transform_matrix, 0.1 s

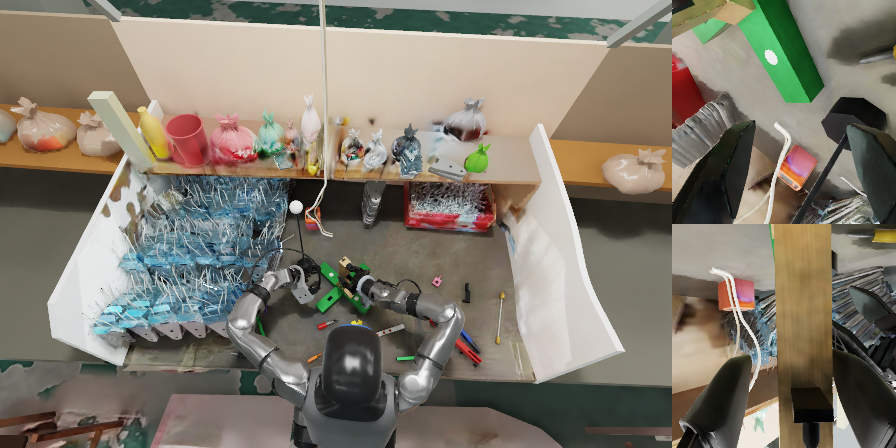R 353 32 121, 60 64 -47, -73 69 0, 46. L 369 143 80, 52 -43 -74, -16 80 -58, 57. Camera -134 31 1120, 56 4 -83, 7 -100 1
right matrix: -0.326 -0.728 0.603 0.353 -0.345 0.685 0.641 0.032 -0.880 0.001 -0.475 0.121; gripper: 0.046
left matrix: -0.839 -0.157 0.520 0.369 -0.418 0.798 -0.433 0.143 -0.348 -0.581 -0.736 0.080; gripper: 0.057

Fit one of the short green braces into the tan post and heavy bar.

right matrix: -0.334 -0.740 0.584 0.331 -0.364 0.673 0.644 0.016 -0.870 0.002 -0.494 0.127; gripper: 0.047
left gripper: 0.058
